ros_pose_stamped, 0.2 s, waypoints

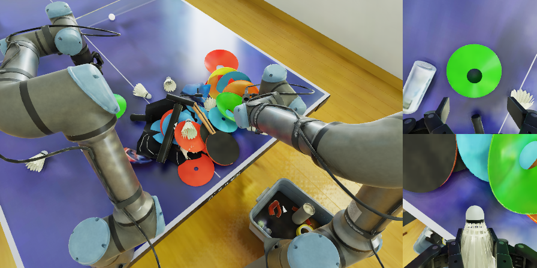R 516 -218 66, -1 0 -100, 100 -10 -1, 41. L 636 508 184, -1 -1 -100, 90 -43 -1, 88. Camera -102 -10 922, 55 4 -83, 7 -100 0
right_pose: {position: {x: 0.5156, y: -0.2181, z: 0.0659}, orientation: {x: -0.741, y: -0.671, z: 0.001, w: 0.003}}
right_gripper: {position: 0.0411}
left_pose: {position: {x: 0.6357, y: 0.5075, z: 0.1840}, orientation: {x: -0.847, y: -0.532, z: 0.005, w: 0.000}}
left_gripper: {position: 0.0876}

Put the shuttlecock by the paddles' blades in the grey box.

right_pose: {position: {x: 0.5162, y: -0.2208, z: 0.0790}, orientation: {x: -0.740, y: -0.672, z: 0.000, w: 0.002}}
right_gripper: {position: 0.0414}
left_pose: {position: {x: 0.6356, y: 0.5075, z: 0.1840}, orientation: {x: -0.847, y: -0.532, z: 0.005, w: 0.000}}
